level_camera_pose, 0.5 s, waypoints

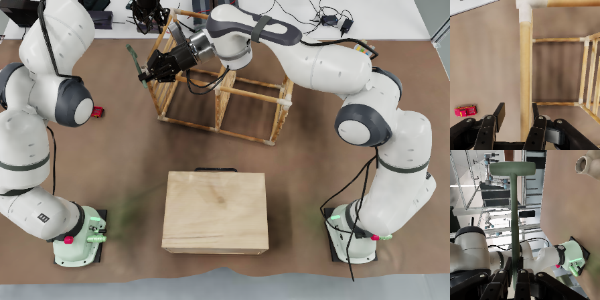R -236 708 569, -88 24 -40, 24 97 4, 12. L -244 770 847, -1 100 0, 97 1 -23, 43. Camera 1160, 2 91 42, 100 -2 0
R441677392412524460524597504012 L439692462499600500597501477043

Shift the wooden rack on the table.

R441677392412524459524597504000 L442695462500600500597500474043
